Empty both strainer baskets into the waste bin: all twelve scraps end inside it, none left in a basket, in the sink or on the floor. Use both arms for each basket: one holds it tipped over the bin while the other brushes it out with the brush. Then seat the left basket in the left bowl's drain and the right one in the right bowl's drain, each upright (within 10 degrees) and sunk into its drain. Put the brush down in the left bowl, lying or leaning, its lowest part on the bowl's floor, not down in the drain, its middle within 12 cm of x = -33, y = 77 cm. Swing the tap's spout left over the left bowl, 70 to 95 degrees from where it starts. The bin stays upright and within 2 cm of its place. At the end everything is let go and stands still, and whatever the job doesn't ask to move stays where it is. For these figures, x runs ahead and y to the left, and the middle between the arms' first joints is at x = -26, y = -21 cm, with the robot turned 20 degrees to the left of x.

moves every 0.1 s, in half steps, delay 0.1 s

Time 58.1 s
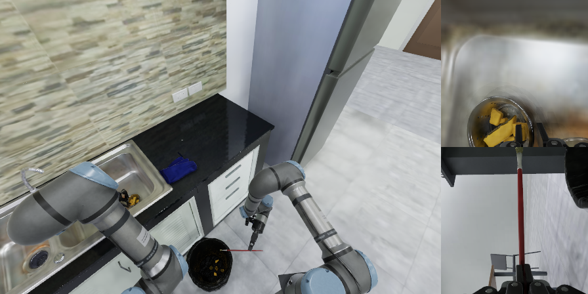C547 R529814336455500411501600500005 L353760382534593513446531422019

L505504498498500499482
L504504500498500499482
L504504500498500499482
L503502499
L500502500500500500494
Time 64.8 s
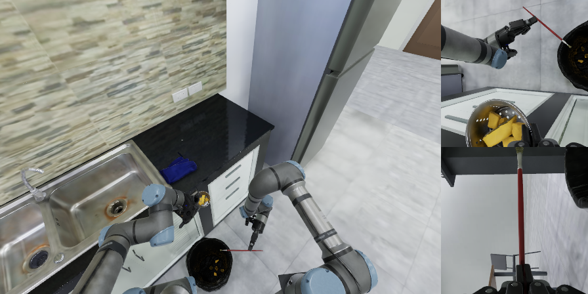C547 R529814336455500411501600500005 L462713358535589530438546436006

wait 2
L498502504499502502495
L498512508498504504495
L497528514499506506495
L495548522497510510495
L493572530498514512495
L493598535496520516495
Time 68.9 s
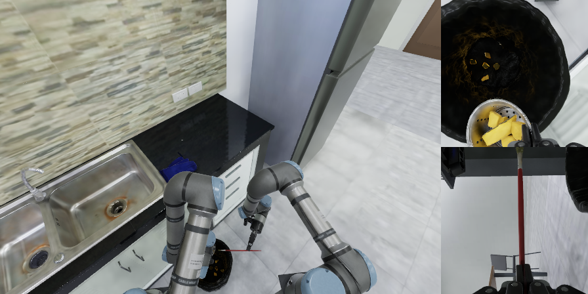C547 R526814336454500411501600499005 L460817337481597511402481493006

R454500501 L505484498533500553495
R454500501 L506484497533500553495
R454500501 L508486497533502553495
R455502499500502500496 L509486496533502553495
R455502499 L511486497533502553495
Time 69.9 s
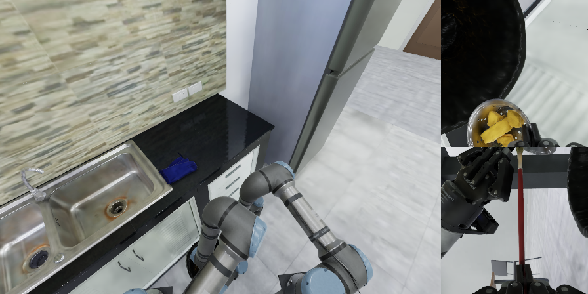C547 R513814337453500412501600499005 L462813336436566538424438481006

R464512517 L505494498510500519495
R469510515 L504496497508500515495
R481516510 L504496497510500519495
R491524504 L505496496513500523495
R501530498 L506496497516500526495
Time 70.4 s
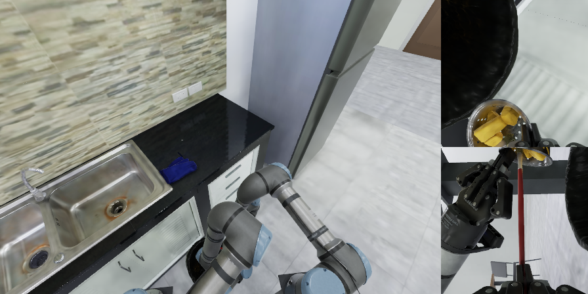C547 R508816339453500412501600499005 L462813336429557542431431477006

R507534495 L506494497516500529495
R514536491 L506494497518500530495
R522536489 L506494497518500530495
R528536485 L507496495518502530495
R529534484 L507496495516502529495
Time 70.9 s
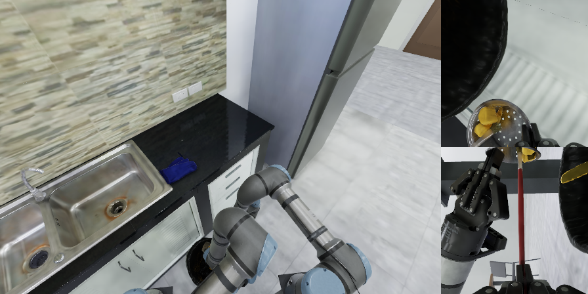C547 R510821338453500412501600499005 L463812336422543546442424471006

R521514491 L506496497516502526495
R513496500 L506496497514500525495
R507488504 L505496498510500519495
R503476508 L505498498510500516495
R497466514 L505498498510500516495
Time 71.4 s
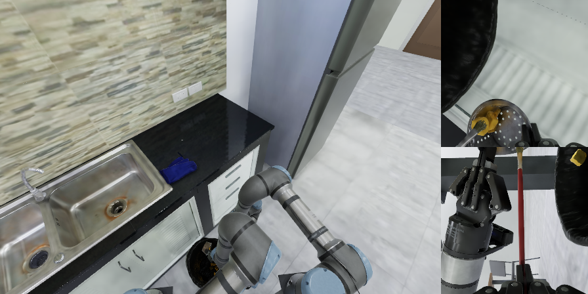C547 R512823337453500412501600499005 L464812335417528549452420465006

R496468512 L504498497509500514495
R489470517 L504498497509500514495
R481474519 L504498497509500514495
R472476524 L504498497508500515495
R469480524 L504498497506500514495
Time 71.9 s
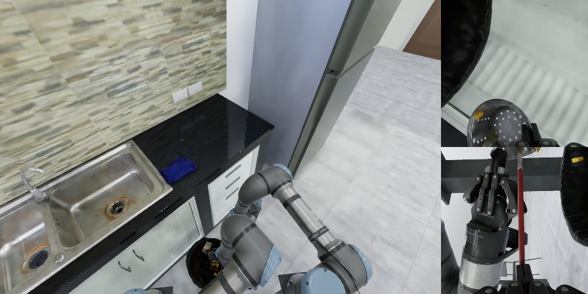C547 R511818339453499412501600499005 L465811335415520550458418461006

R473496522 L504498497507500513495
R478512516 L504498497507502513495
R482528513 L504498497507502513495
R486538509 L504500497505500512495
R498540499 L503500499506500510495
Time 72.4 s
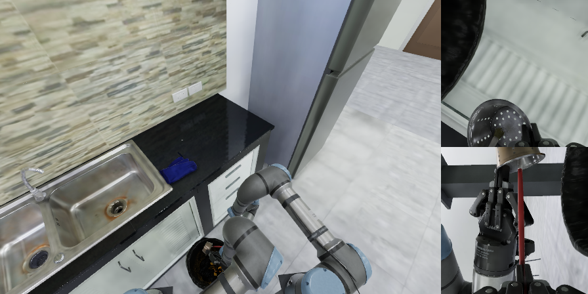C547 R508818342453500412501600499005 L465811335414512550464417458006

R510540494 L501500498504500509495
R513530493 L501500498503500506495
R519528490 L501498498503500506495
R523528490 L501498498503500506495
R521522491
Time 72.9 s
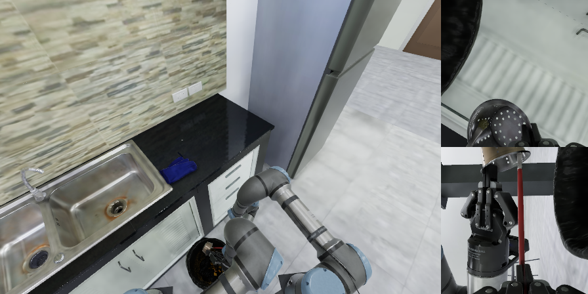C547 R508823341453500412501600499005 L465811334414507550468416456006

R513506489
R507488488
R500476487
R496464486 L500500500502500501495
R491458486 L500502500
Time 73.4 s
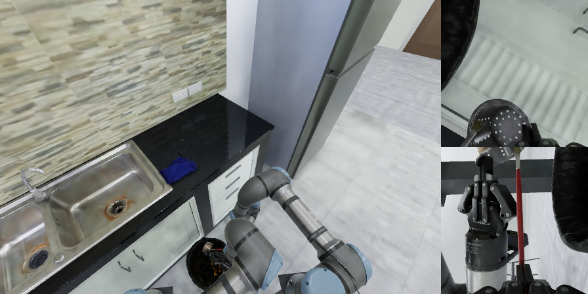C547 R511824339453499412501600499005 L465811334414504551470416455006

R491456486 L500502500
R484458492 L501502498501500503495
R477462497 L501500498503500504495
R471466503
R472486506
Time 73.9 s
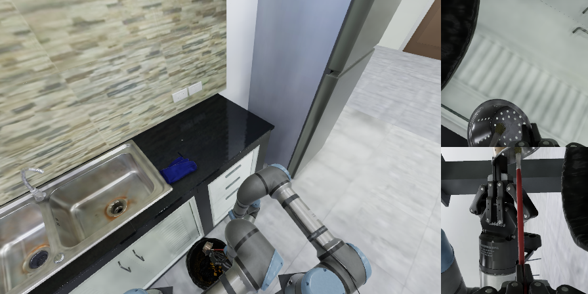C547 R509818337453499412501600499005 L466811334414503551470416454006

R476504508
R483512507
R485524508
R488534505
R491530504
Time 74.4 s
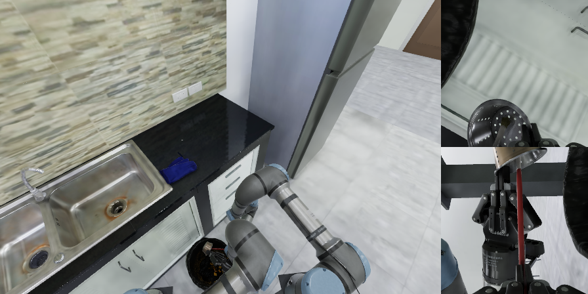C547 R505818339453500412501600499005 L466811334414502551471416454006

R501530498
R511530492
R515526490
R520528488
R524530485
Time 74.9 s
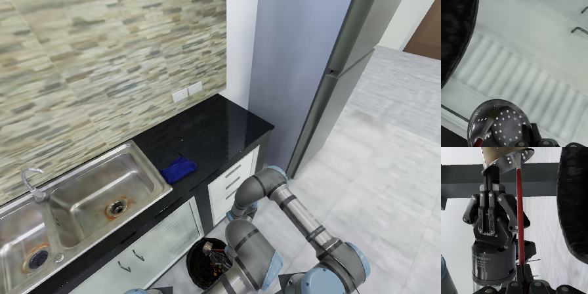C547 R506822338453500412501600499005 L466811334414502551471416454006

R520526488
R525516486 L501500503498500499495
R532508485 L501500503496500495495
R530502486 L501500503497500494495
R535498485 L501500503496500491495
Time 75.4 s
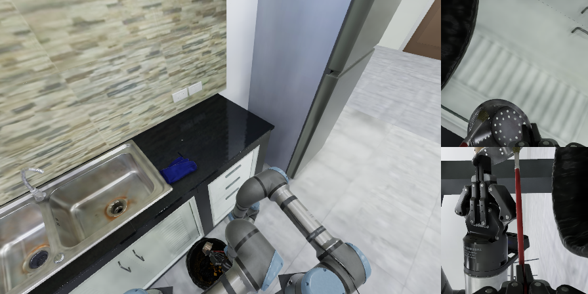C547 R509825336453500412501600499005 L465811334414503551471416455006

R538496484 L498500504496500491495
R533494488 L499498502496500491495
R537490494 L496498503490500484495
R538488500 L494496503486500475495
R537488503 L494496503484500471495
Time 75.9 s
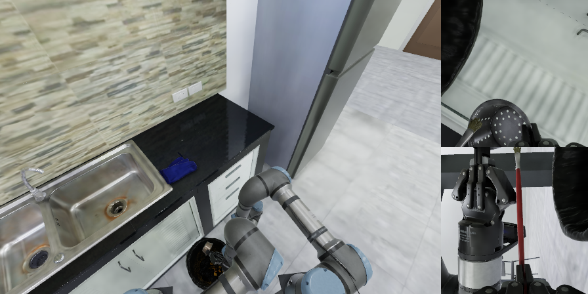C547 R514825334453499412501600499005 L465811334414509551466416457006

R537484506 L493494505481500467495
R537482506 L493492505482500466495
R537480508 L493490505481500467495
R530482507 L495490504485500472495
R529480506 L495488504486500475495
